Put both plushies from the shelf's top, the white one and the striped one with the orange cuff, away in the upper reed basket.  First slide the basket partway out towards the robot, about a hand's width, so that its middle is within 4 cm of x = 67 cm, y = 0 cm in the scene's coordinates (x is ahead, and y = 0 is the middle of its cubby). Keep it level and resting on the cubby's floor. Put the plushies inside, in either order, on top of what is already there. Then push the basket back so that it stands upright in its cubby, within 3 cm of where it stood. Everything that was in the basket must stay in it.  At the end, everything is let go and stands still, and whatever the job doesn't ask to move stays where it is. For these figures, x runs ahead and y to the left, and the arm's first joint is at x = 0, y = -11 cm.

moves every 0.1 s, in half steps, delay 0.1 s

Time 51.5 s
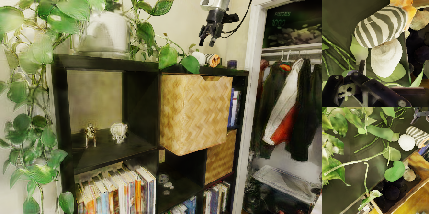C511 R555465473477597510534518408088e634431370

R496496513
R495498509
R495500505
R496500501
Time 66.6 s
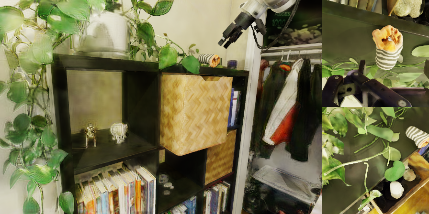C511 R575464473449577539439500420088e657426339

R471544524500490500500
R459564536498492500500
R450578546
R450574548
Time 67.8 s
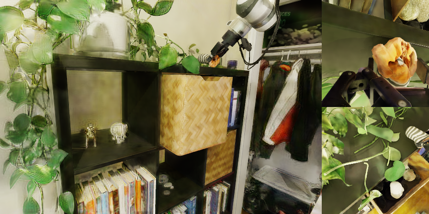C511 R564481480447576537443500418061e650425349

R493500509498500498460
R493500509498500498460
R493500509498500498460
R495500507498500498460
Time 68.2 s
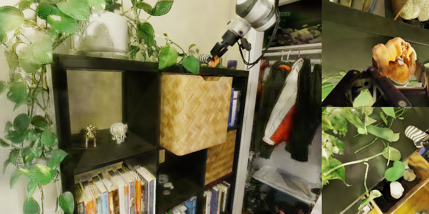C511 R564481481447576537443500418055e649425350

hold
hold
R501502496
R503502495
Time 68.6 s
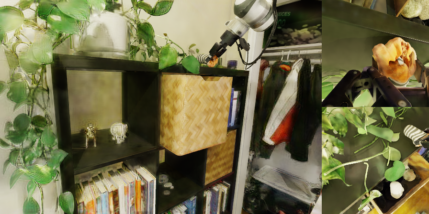C511 R563481482447577537443500418055e648425351

R507480491
R512458486
R516438484
R519426481
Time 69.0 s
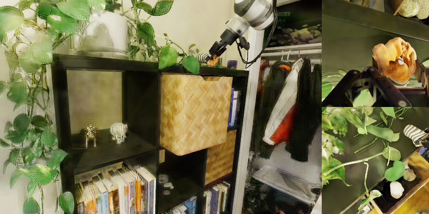C511 R562479481447577536443499418055e649425351

R520442485
R519464489
R515484494
R514496496
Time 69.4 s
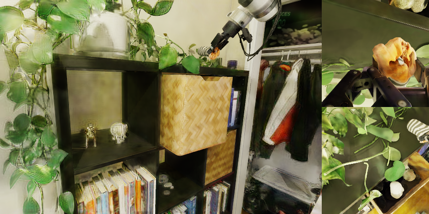C511 R564471479447577536443499418054e650425349

R512498496
R510496497
R507496495
R503498493
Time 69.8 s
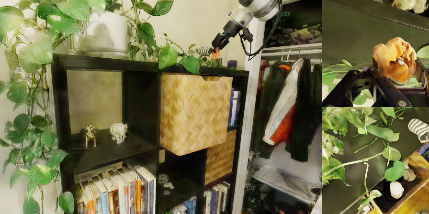C511 R565471480448577536443499418054e650425349

R501500494
R499502494
R499504496
R502504498
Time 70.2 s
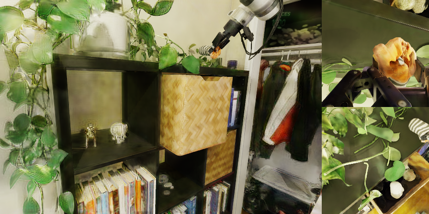C511 R565470479448577536443500418054e651425348

hold
hold
hold
hold
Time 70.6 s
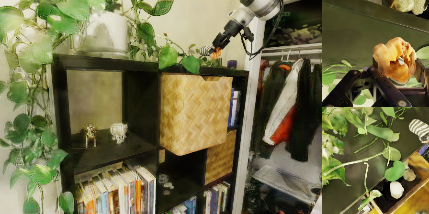C511 R565471479448577536443500418054e651425348

hold
R491500483491506491490
R487502464481514481490
R480500448472520474490
R476492445469524470490
R479490451467526468490
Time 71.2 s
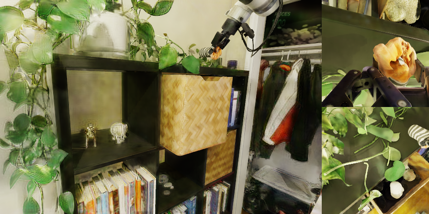C511 R564472472458585532437498422054e650425347

R482492458467526468490
R482496460465526469490
R482500460465526469490
R488504449465526469490
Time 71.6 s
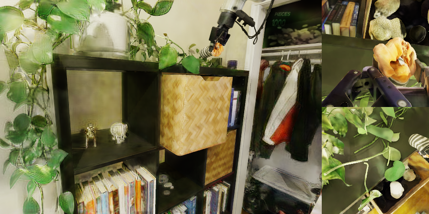C511 R563472461476595521428497431054e647425348

R493506438467524468490
R493504453474518476490
R497516454477516479490
R499530454479516479490
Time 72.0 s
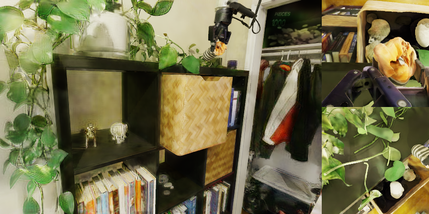C511 R563473451492599508420498440054e642426352

R497556468484512484490
R493576481488506490490
R491564493493502495490
R492574499
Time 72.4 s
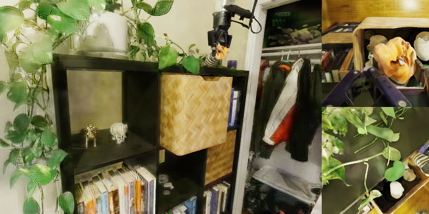C511 R564482445501600500416500445054e641426354

R490580501
R490564503
R487566506
R485566510
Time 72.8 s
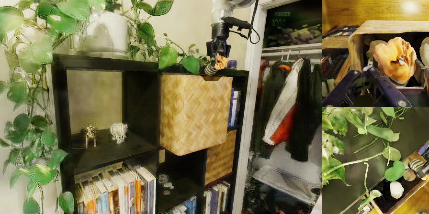C511 R564490445501600499416500445054e640426354

R480574515
R477582520
R480562517
R484558514
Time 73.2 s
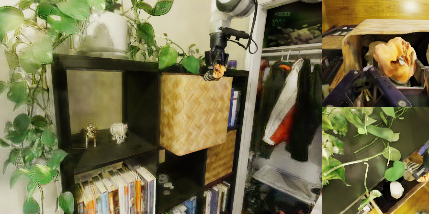C511 R563502447501600499416500445054e640426355

R485552510
R487550508
R489546506
R489534506
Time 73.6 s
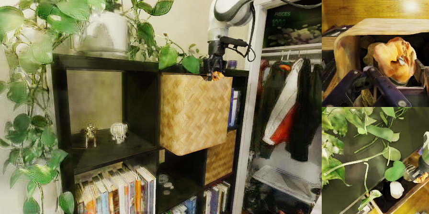C511 R563507447501600499416500445054e639427356

R489528506
R489524508
R489524508
R489526508
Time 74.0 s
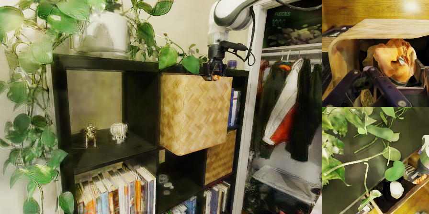C511 R563511447501600499416500445054e639427356

R489528508
R489528508
R489522508
R489514508502500502520
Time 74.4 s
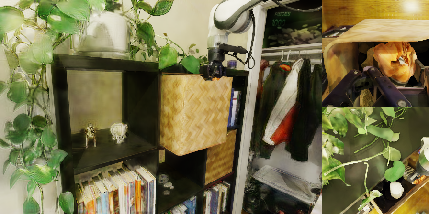C511 R563514447501600499416500445053e638427357

R489510508502500502520
R489508508502500502520
R489508506500500502513
R489508506
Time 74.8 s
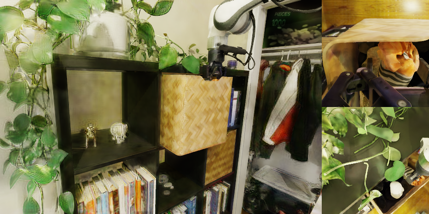C511 R563515447501600500417500445071e638427357

R491508505
R492506503
R494504503
R496500503
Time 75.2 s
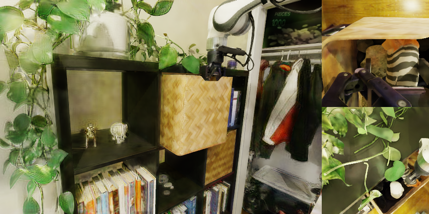C511 R562516448500600500417500445073e638427357

hold
hold
hold
R498496500
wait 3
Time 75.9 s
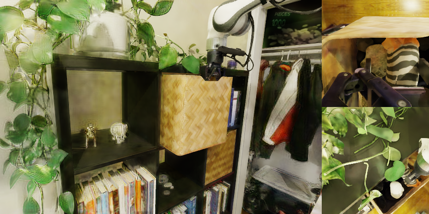C511 R561516448500600500417500445073e638427358

hold
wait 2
R500454498
R500408498
R499374480502500502460
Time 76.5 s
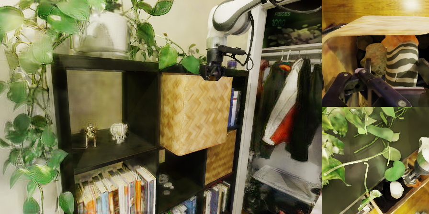C511 R561513449500600500416500445073e638427357

R500360462507498505460
R502398429511498508460
R504442406516496510460
R506480390518496512464
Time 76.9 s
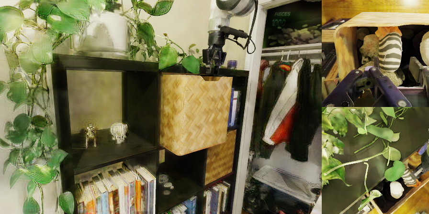C511 R559494444496600505417499444041e642426351

R511504409515498508474
R515516409518498512483
R515522409520498513492
R514526401524496515500
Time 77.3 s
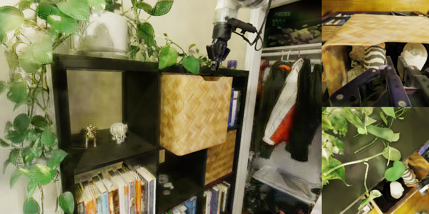C511 R557493432491599511418499442014e650425340

R516522417520496511500
R517546439520498513500
R518570461522500515500
R516594473524500515500
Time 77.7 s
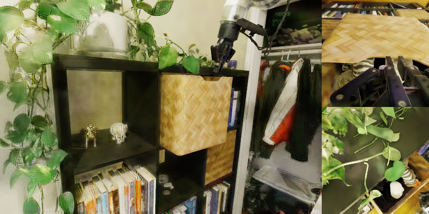C511 R557496423485597519419499441014e657426331

R515608482522500515500
R514610488524500513500
R515604494522500511500
R514590502522500509500
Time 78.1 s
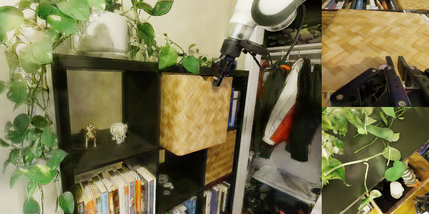C511 R556511421477593527419497441014e660427327

R511576508521500507500
R507552517517502504500
R502536524512500502500
R496520529508500499500
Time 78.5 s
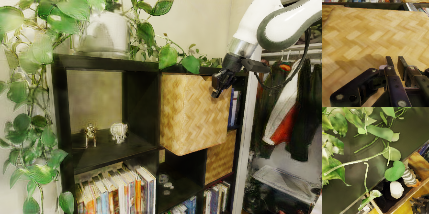C511 R556521421473590533419497441014e659427327

R491512532508500499500
R487506536508500497500
R482502541506500497500
R477496548506498497500
